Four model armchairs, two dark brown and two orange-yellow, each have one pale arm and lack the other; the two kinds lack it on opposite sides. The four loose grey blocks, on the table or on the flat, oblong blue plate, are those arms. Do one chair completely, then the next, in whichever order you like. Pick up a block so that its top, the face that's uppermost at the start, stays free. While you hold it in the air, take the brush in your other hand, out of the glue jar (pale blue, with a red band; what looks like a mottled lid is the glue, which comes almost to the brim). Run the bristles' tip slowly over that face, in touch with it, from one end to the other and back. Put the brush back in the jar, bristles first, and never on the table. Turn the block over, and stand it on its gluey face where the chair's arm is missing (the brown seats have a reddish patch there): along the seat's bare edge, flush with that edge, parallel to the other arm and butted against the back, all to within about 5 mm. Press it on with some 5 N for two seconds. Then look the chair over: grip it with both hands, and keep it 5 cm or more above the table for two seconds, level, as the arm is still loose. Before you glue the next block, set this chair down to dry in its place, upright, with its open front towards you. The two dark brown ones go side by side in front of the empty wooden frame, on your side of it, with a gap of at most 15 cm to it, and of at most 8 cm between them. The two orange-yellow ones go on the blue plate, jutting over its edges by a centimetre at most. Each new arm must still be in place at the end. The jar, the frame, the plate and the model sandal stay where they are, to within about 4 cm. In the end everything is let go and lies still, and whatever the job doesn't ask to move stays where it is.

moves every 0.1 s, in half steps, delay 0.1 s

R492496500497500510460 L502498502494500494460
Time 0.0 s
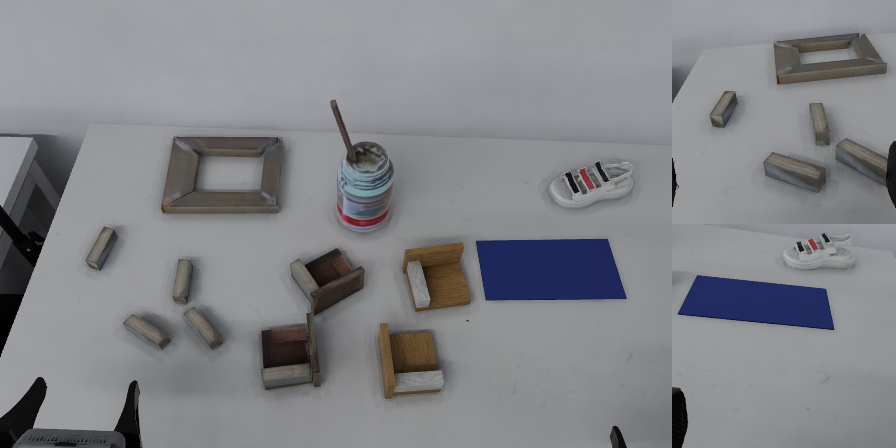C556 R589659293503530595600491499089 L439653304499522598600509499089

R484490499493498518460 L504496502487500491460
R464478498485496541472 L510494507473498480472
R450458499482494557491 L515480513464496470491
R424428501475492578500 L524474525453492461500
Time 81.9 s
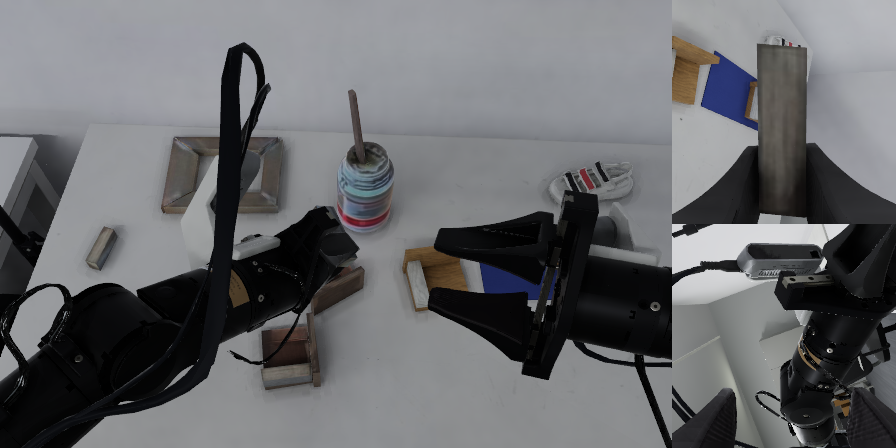C556 R522587301405512529500593462046 L509613318567546558541412522016

L530352398483510421490
L518362405481510427490
L508390429486508443490
L503412452491506456490
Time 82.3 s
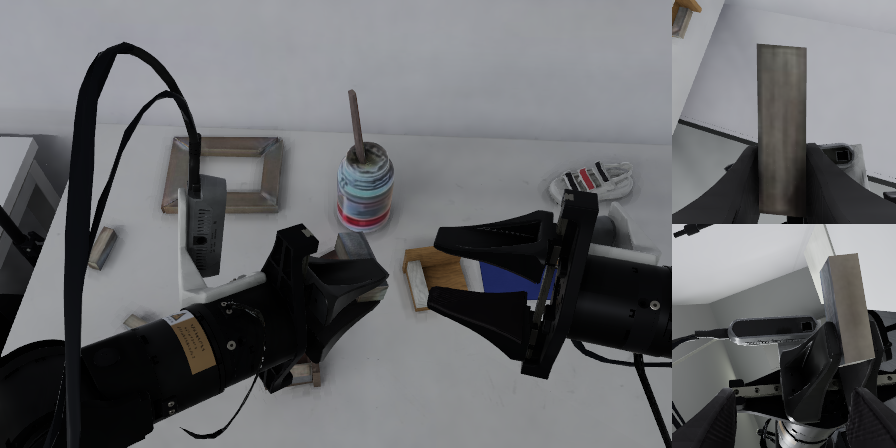C556 R522587301405511529500592462046 L513598303581530550515406532016

L503436480500502470490
L504452494505500478490
L506458502505500482490
L506462506507498484490
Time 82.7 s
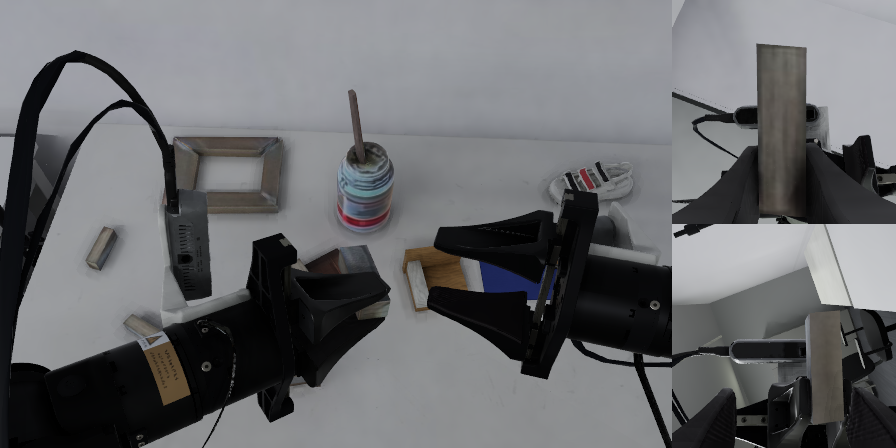C556 R522587301405511529500592462046 L513593298585525547507407536016

L506464506507498486490
L504464508507498486490
L504464508507498486490
L504464508507498486490
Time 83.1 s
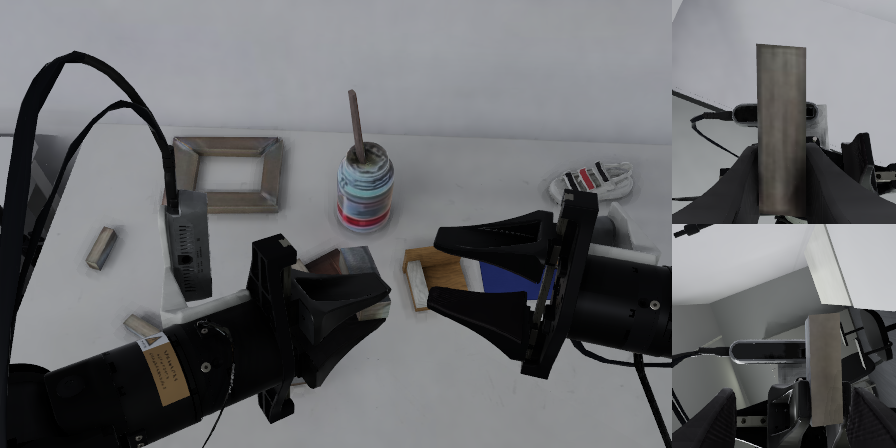C556 R522587301405511529500592462046 L513593298585524547507407536016

L504464508507498486490
L504464508507498486490
L504464508507498486490
L504464508507496486490
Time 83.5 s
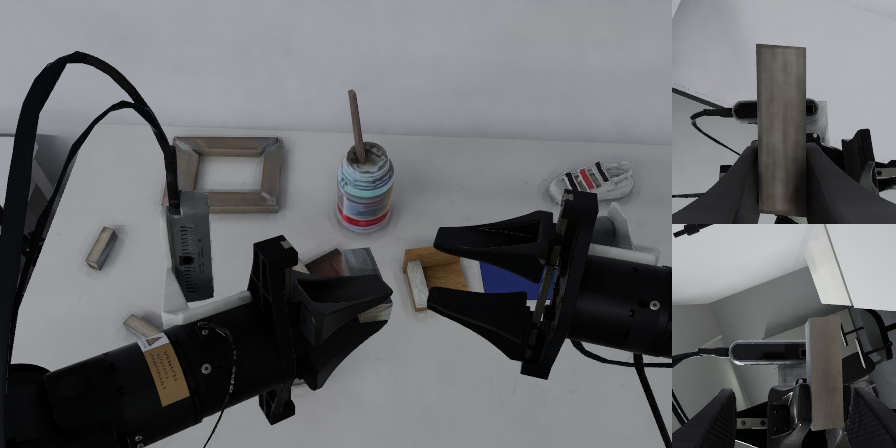C556 R522587301405511529500592462046 L513593297585524546507407536016

L504464508507496486490
L503464510507496486490
L504464508509498487490
L504464508509498485490
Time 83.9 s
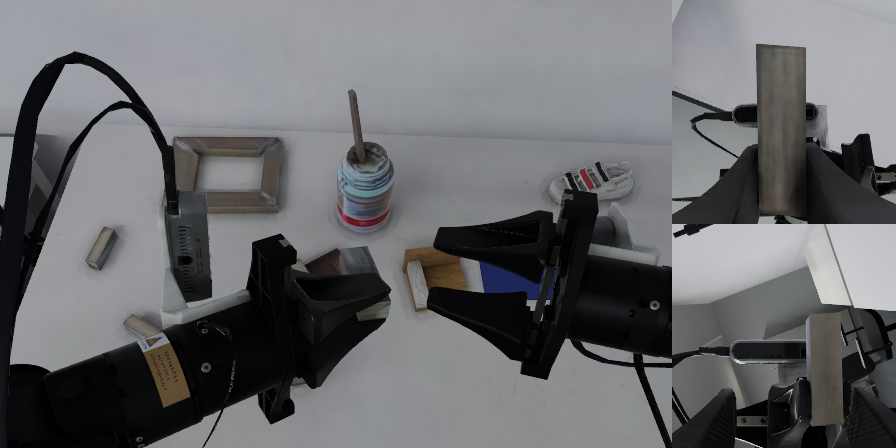C556 R522587301405511529500592462046 L513593298585524547506407537016

L504462508507498486490
L504462508507498486490
L504464508507498486490
L504464508507498486490
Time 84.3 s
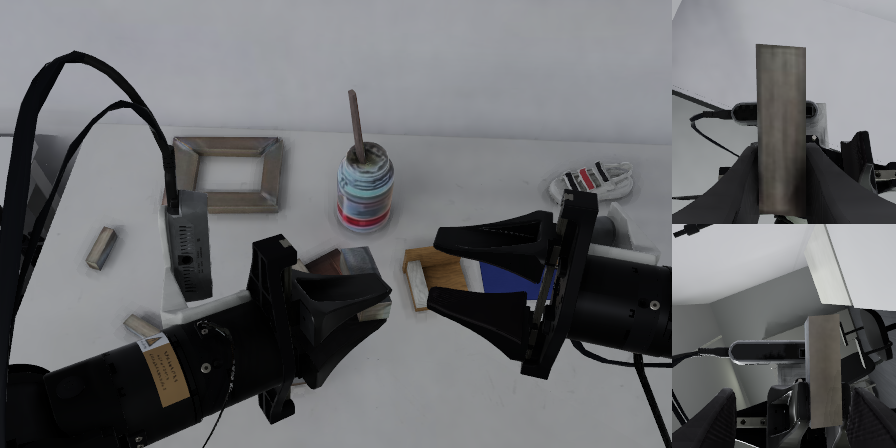C556 R522587301405511529500592462046 L513592298585524547506407536016

L504464508507498486490
L504466508507498486490
L504466508507498486490
L504466508507498486490
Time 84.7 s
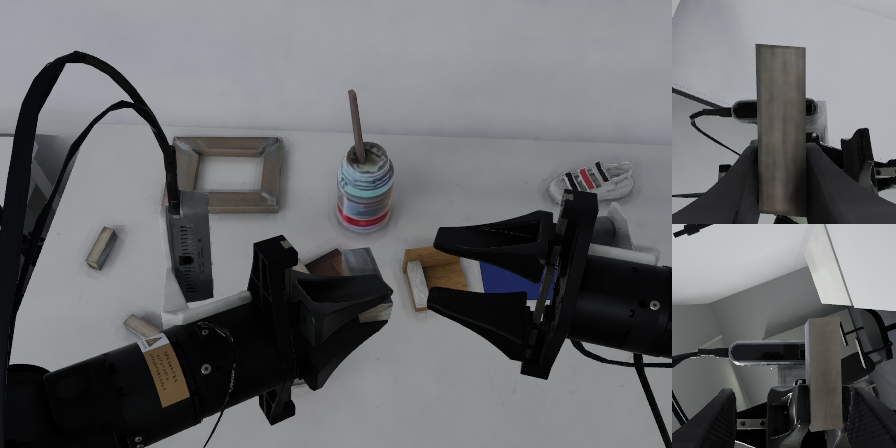C556 R522587301405511529500592462046 L513592297586524546507407536016

L505466510507496486490
L503466510507496486490
L503466510507496486490
L503466510507496486490
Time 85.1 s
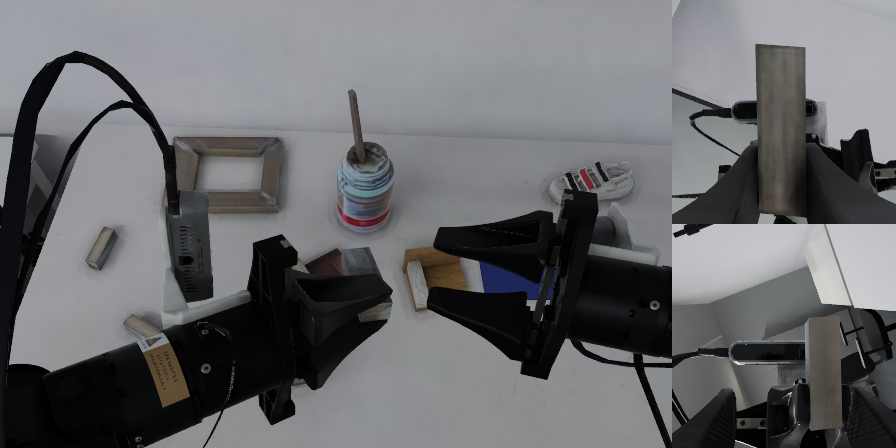C556 R522587301405511529500592462046 L513592298585524546506407536016

L503466510507498486490
R494510504500500502500 L505466510507498486490
R487516509500502504500 L504466508507498486490
R473528514 L503466510507496486490
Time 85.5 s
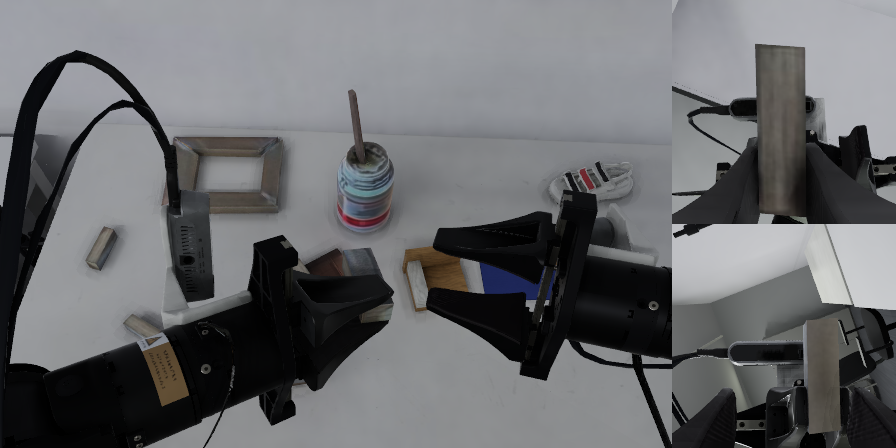C556 R521588301404511527499592461046 L513592297586524546506407536016

R461534516504506504500 L503466510507496488490
R457524519506506504500 L503466510507496488490
R457510519506504504500 L503466510507496486490
R467500514508504502500 L503466510507496486490
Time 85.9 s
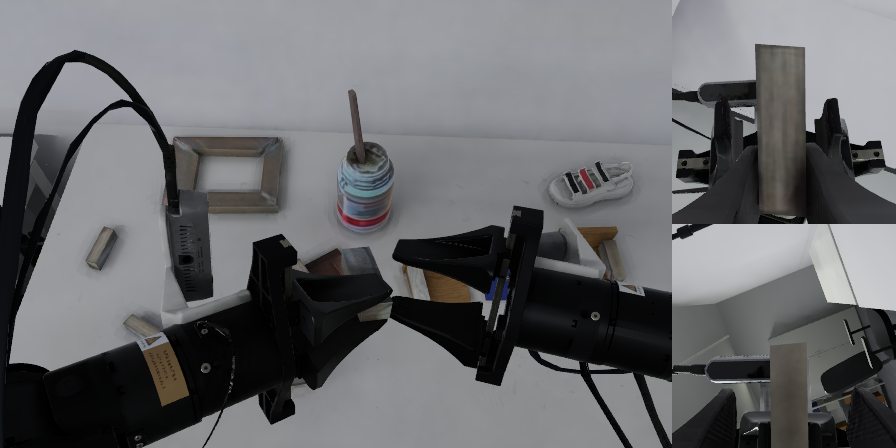C556 R514593303405509530496592460046 L513592298585524546506407536016

R476494505508500500500 L505466510507496486490
R488490501508500500500 L504466508507496486490
R496486496508500500500 L504466508507498486490
R500484494510500499460 L504466508507498486490
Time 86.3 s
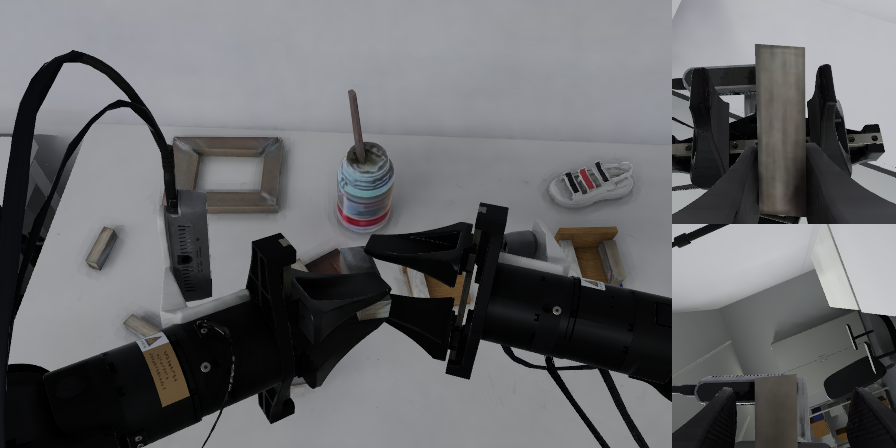C556 R511595305405509531496591459046 L513592298585524547506407536016

R502484494510498499460 L504466508507498486490
R502484494510498499469 L504466508507498486490
R501488490510496497484 L505462510509496485490
R501488490508496500485 L505462510509496485490
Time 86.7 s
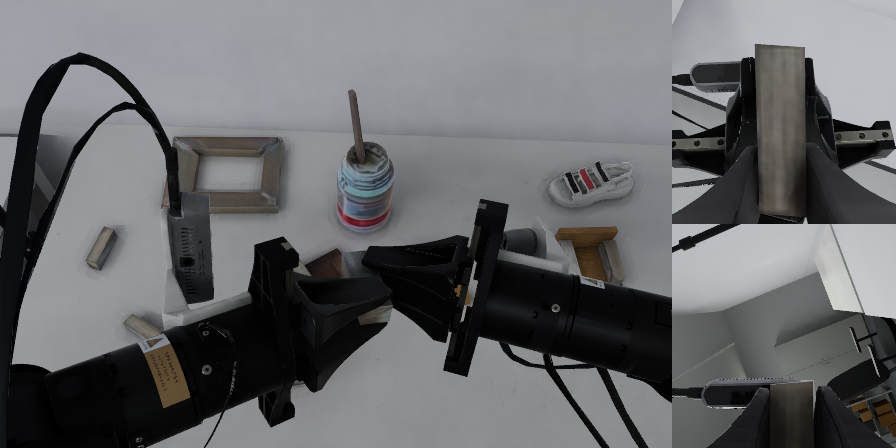C556 R511594305405508532495591460017 L513593297585525546507407537016

R501488490508496500485 L503460512509496483490
R501488490510496499490 L503460510509498485531
R501488490508496498490 L503460510509498485531
R501488490508496498490 L505462510509498485524
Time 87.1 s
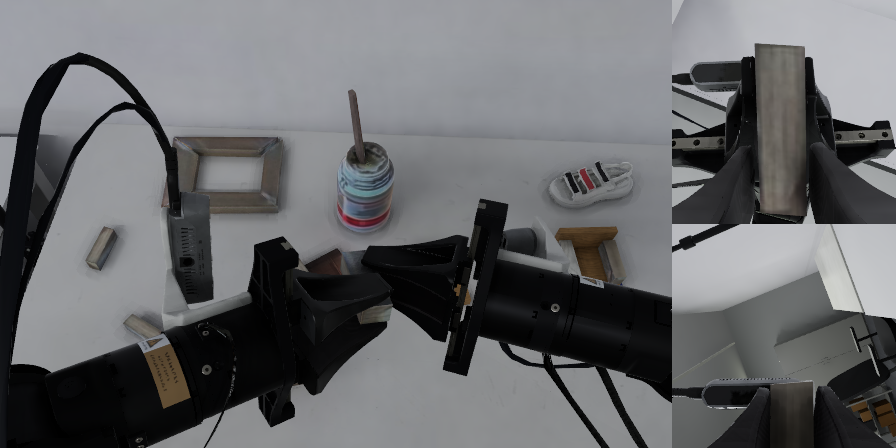C556 R511594305405508531495592460017 L513593297585525546507407537041

R501488490508496498490 L505464510507496486505
R501488490508496500490 L505464510507496486500
R501488490508496500490 L503464510507496486500
R501488488508496498490 L505464510509496485500
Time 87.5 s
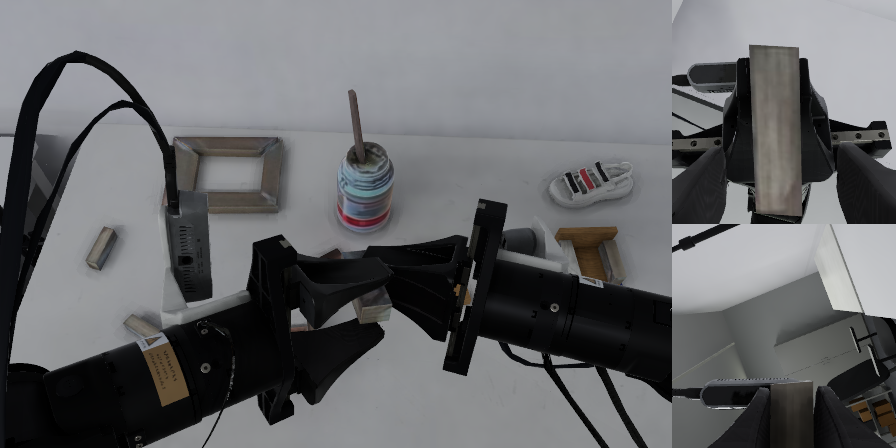C556 R511594306405508531495591460017 L513593298585525546507407537045

R501488488508496498490 L496464504507498486500
R501488488508496500490 L488466499505498486500
R503488490508496500490 L467472486505498490500
R503488490508496498490 L448482473504498494500
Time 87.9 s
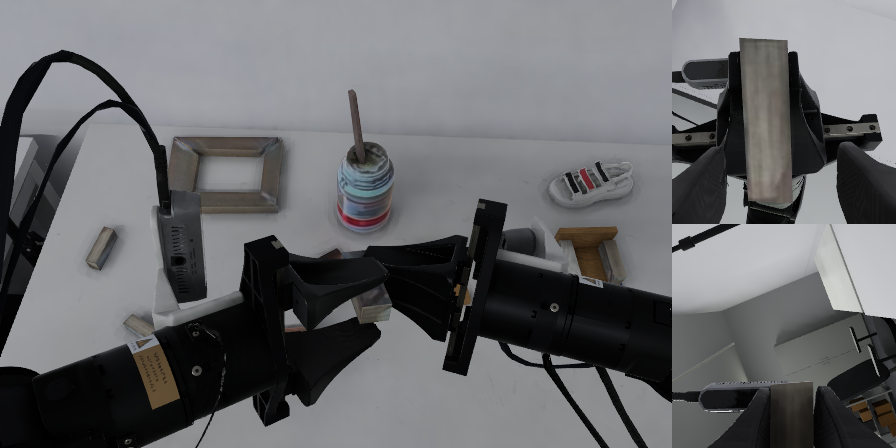C556 R511594306405508531495591460017 L511591297586523546505407536045

R508508498503504492490 L423506459504496500515
R514530505495510488490 L407528448504494504515
R534570530485532479490 L397536458510486507508
R553602549476548471490 L396538476515478509500
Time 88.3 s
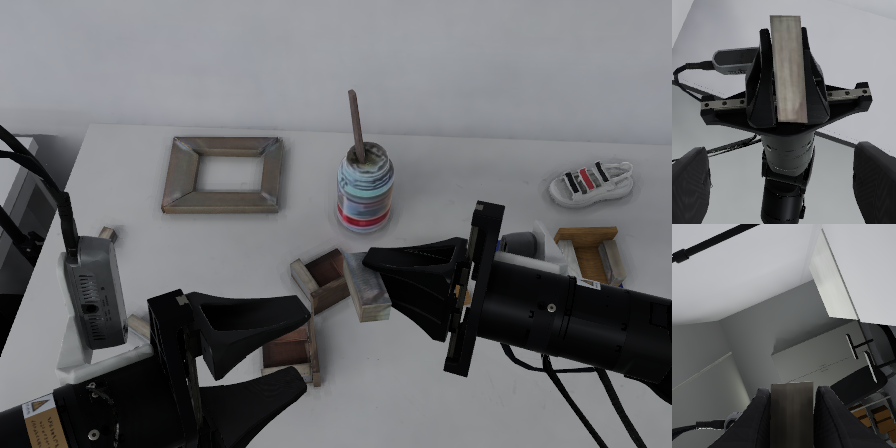C556 R512600308408515537496589455016 L494594286584525548508406534060

R589616571478570469490 L407492516525466508500
R617620583484584471490 L419446545534458506500
R643584581503592484490 L428392575545450507500
R659546578524596493490 L429350591555446507500
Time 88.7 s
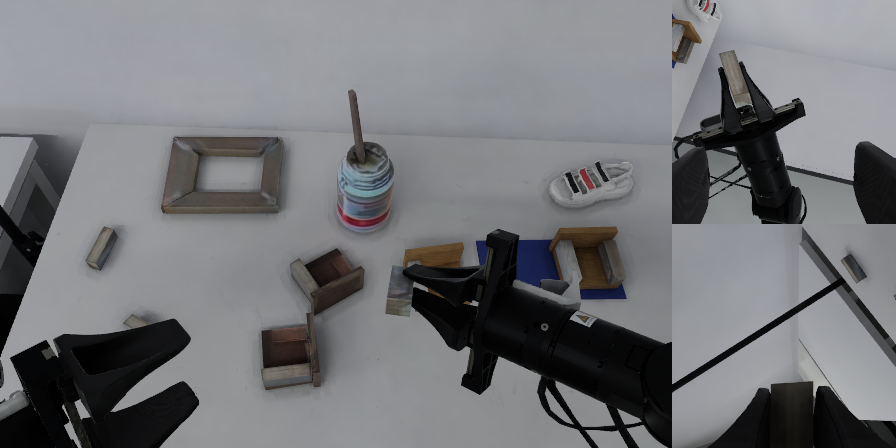C556 R524620317429534561490581443016 L479593288572522566507403524060

R647484549549582513490 L428330597559442508500
R628434526568568532490 L430330599557442511500
R583388485585536549490 L448354605549446517500
R547358451594512556490 L465378612542450523500
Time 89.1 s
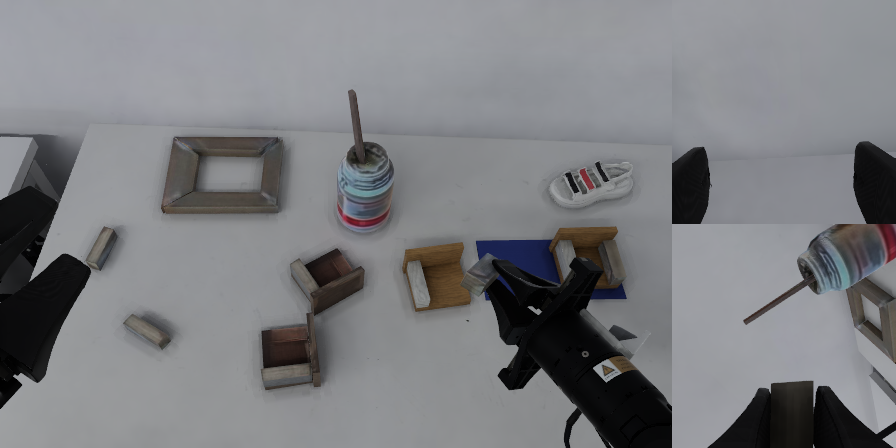C556 R549626324465518592457584467016 L463567301542502591511401497060

R514364437583492547490 L506438636526460538500
R498378434570484538490 L538484656515468547500
R491404450553484521490 L567528672505474556500
R488424465541488508490 L579558677498480564500
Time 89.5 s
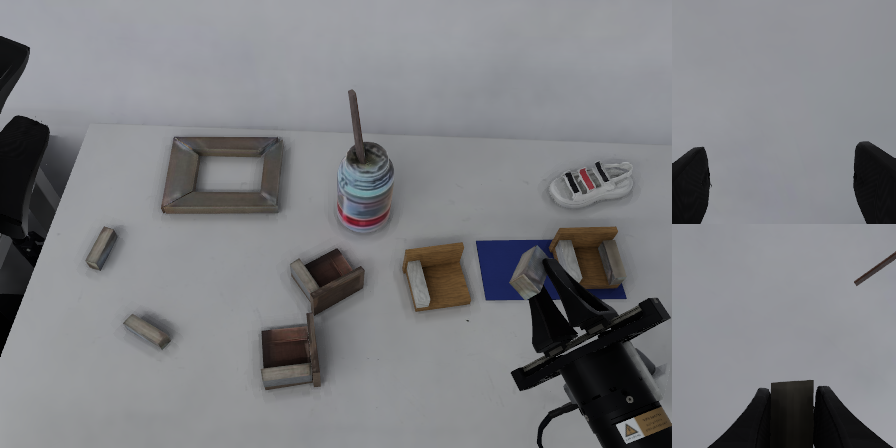C556 R552616318465487593436576487016 L462563323519504598533406497060

R486436473534492500490 L585580669496488564500
R487440477532494496490 L582588661496494564500
R489442479532494496490 L576602654494498564500
R491442481532496496490 L563604642494500562500
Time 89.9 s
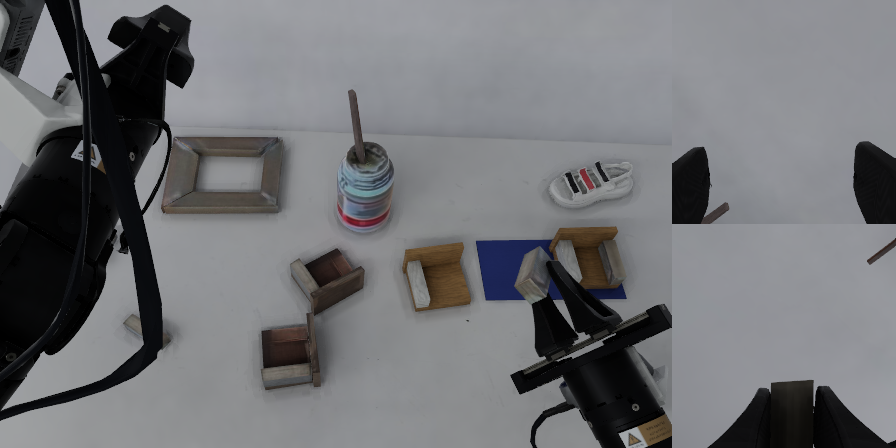C556 R552615317464485592435575487016 L474582350509520598563423510060

R491442481532496496490 L562612628494504562500
R491442481532496496490 L561616616494506561500
R491444481532496496490 L572618594496514558500
R491444481532496496490 L583614577495518556500
